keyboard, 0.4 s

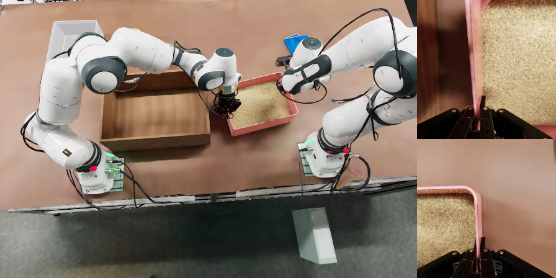R 365 1129 620, 0 100 -1, 97 1 24, 5. L 78 1126 487, 8 94 -32, 97 0 25, 5. Camera 1187, -1 95 31, 100 1 0

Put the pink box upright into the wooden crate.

R> r2 s1 x5 L> r2 x5
